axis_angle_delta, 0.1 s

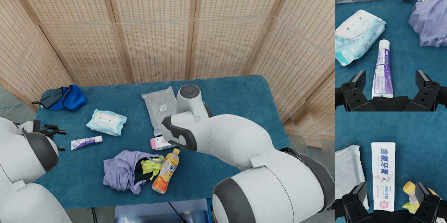R 475 -131 145, 0 0 -100, -98 -17 0, 73. L 478 445 118, 12 -70 -70, -99 -16 -1, 75. Camera 50 -39 1086, 50 -2 -87, -6 -100 -2

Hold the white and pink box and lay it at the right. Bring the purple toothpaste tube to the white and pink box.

right position: 0.7 0.5 -1.0; rotation: -0.62 -0.06 0.78 0.2; gripper: 7.3
left position: 0.8 0.9 -1.1; rotation: -0.99 -0.13 0.02 2.0
